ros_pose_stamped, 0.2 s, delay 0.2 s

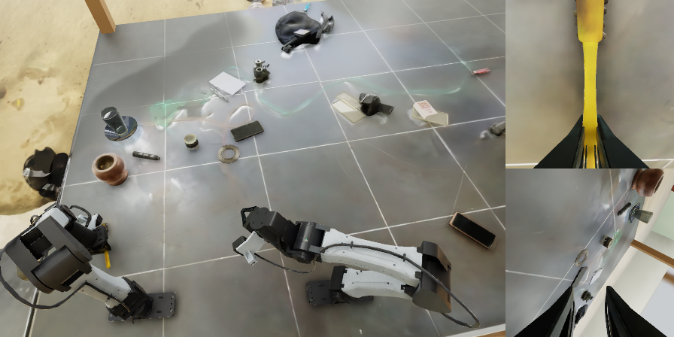R 199 -39 303, 65 50 -57, 20 62 76, 30. L 190 463 122, -4 -16 -99, 37 -92 14, 10. Camera -121 -50 1047, 54 -2 -84, -7 -100 -2
right_pose: {position: {x: 0.1986, y: -0.0386, z: 0.3033}, orientation: {x: 0.235, y: 0.855, z: 0.367, w: 0.281}}
right_gripper: {position: 0.0298}
left_pose: {position: {x: 0.1895, y: 0.4634, z: 0.1218}, orientation: {x: 0.979, y: 0.185, z: -0.033, w: 0.077}}
left_gripper: {position: 0.0102}

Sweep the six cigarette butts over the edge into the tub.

right_pose: {position: {x: 0.1986, y: -0.0386, z: 0.3032}, orientation: {x: 0.235, y: 0.855, z: 0.367, w: 0.282}}
right_gripper: {position: 0.0301}
left_pose: {position: {x: 0.1703, y: 0.5106, z: 0.1208}, orientation: {x: 0.983, y: 0.167, z: -0.026, w: 0.067}}
left_gripper: {position: 0.0000}
